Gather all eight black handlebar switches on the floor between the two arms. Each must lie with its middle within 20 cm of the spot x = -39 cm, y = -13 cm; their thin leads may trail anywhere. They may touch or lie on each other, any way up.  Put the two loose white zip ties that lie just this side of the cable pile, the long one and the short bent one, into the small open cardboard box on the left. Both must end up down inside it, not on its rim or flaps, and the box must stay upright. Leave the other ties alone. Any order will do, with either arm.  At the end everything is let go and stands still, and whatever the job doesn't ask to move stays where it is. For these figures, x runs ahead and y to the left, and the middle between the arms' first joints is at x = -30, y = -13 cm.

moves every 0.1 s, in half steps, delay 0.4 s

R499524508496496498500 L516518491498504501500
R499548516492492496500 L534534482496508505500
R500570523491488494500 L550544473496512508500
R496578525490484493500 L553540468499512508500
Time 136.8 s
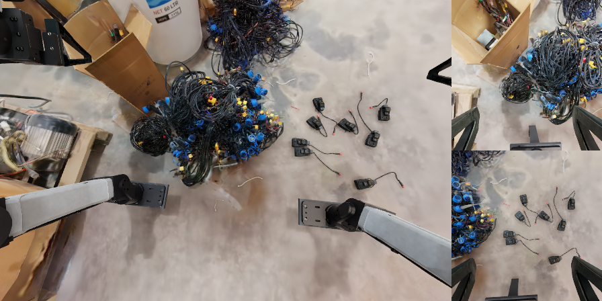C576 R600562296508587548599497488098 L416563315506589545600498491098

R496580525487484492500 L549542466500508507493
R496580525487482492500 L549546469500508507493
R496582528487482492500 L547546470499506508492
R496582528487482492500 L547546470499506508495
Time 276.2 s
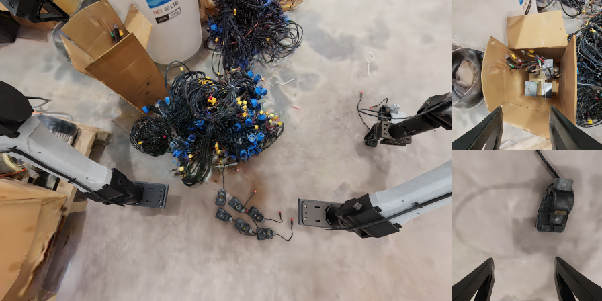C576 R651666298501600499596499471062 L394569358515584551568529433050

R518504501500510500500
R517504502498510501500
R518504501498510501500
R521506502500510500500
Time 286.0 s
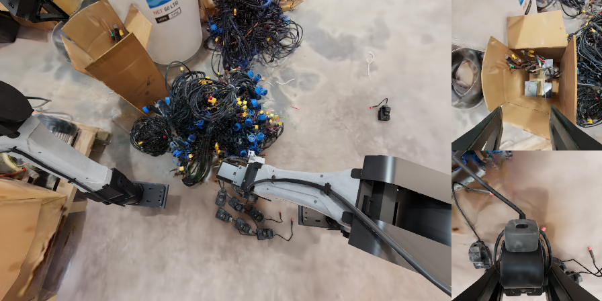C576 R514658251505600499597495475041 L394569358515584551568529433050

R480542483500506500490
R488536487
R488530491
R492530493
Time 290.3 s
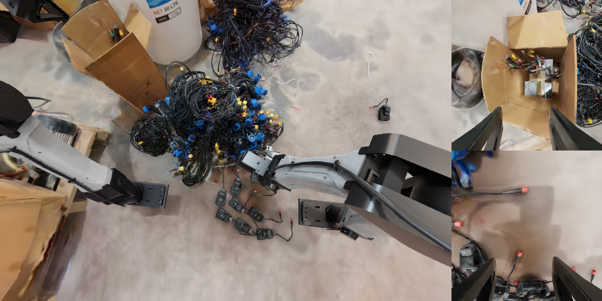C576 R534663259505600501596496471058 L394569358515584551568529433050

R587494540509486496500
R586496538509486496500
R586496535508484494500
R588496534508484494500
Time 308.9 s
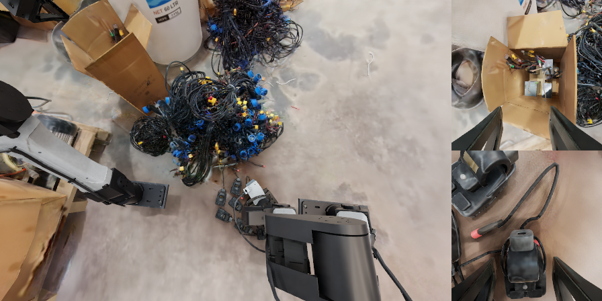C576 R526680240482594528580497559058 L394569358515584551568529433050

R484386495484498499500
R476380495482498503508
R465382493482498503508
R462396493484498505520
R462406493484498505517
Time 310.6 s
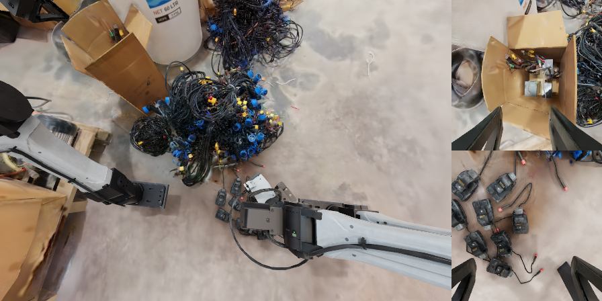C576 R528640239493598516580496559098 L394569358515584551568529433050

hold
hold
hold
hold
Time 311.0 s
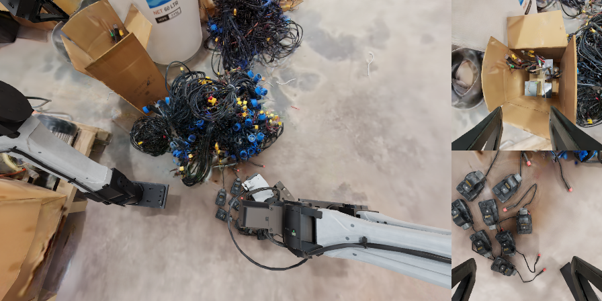C576 R527640239492599514580498560098 L394569358515584551568529433050

hold
hold
hold
hold
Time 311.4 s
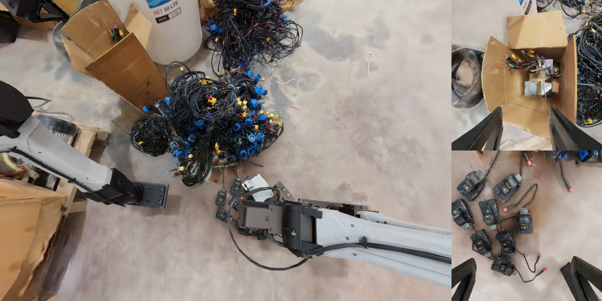C576 R526640239491599514580498560098 L394569358515584551568529433050

hold
hold
hold
hold
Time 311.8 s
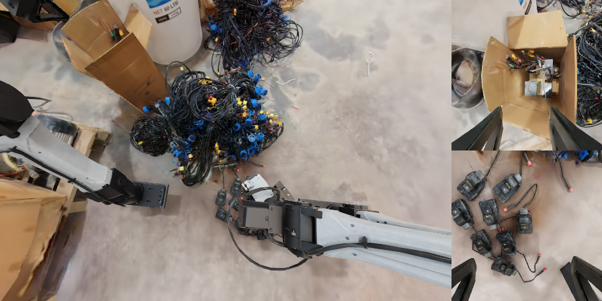C576 R526640239492599514580498560098 L394569358515584551568529433050

hold
hold
hold
hold
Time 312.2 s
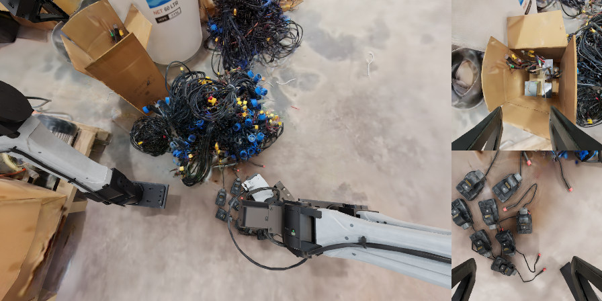C576 R527640239492599514580498560098 L394569358515584551568529433050

done
